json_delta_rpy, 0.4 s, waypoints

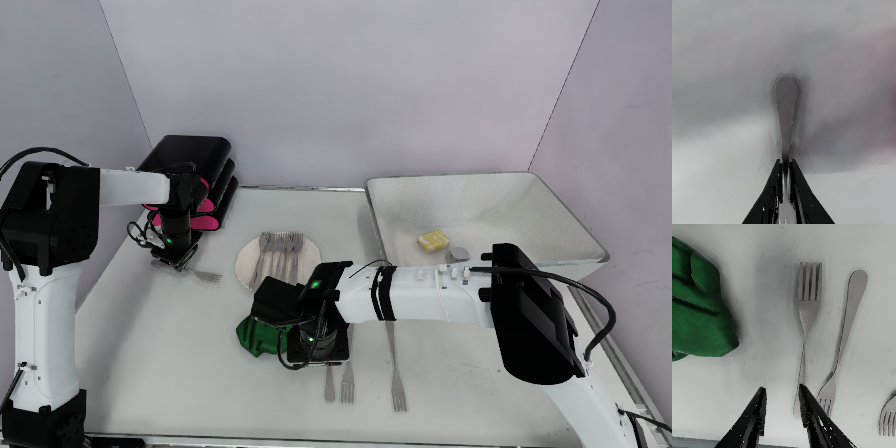R 179 38 44, 23 5 -97, 10 -99 -3, 30. L 411 382 21, 6 22 -97, 96 -27 -1, 6. Camera -166 4 677, 75 1 -66, 3 -100 2

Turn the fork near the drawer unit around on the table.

{"right": {"position": {"x": 3.3, "y": -19.7, "z": 12.2}, "rotation": {"roll": -2.5, "pitch": -1.2, "yaw": -2.0}, "grip": 0.34}, "left": {"position": {"x": 0.8, "y": 9.0, "z": -1.5}, "rotation": {"roll": 1.5, "pitch": -0.2, "yaw": 0.5}, "grip": 0.00}}
